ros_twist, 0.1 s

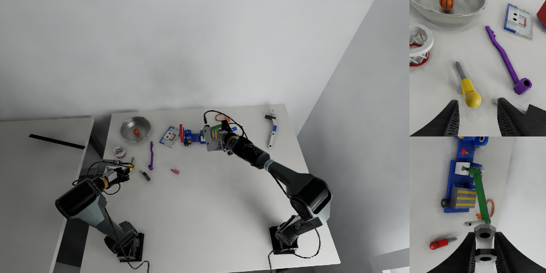R 378 -82 216, 69 17 -70, 68 17 71, 20. L 298 365 76, 72 -32 -61, -22 -95 24, 38. Camera -187 15 1029, 57 -2 -82, -4 -100 -1

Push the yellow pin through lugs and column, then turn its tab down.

right_twist: {linear: {x: 0.040, y: 0.000, z: 0.030}, angular: {x: 0.26, y: 0.00, z: -0.20}}
right_gripper: {position: 0.000}
left_twist: {linear: {x: -0.002, y: 0.003, z: 0.000}, angular: {x: 0.03, y: -0.01, z: 0.00}}
left_gripper: {position: 0.038}
